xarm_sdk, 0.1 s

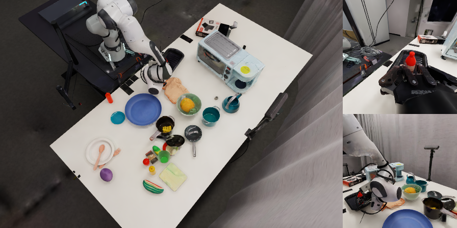R 377 164 72, -49 82 -29, 86 51 2, 31. Camera 1142 -617 1380, -30 34 -89, 74 67 0
arm.set_servo_cartesian([377.3, 164.4, 72.4, 175.8, -73.0, 124.9])
arm.set_gripper_position(301)

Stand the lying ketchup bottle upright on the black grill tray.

arm.set_servo_cartesian([376.5, 165.8, 57.2, 179.9, -72.1, 120.1])
arm.set_gripper_position(2)
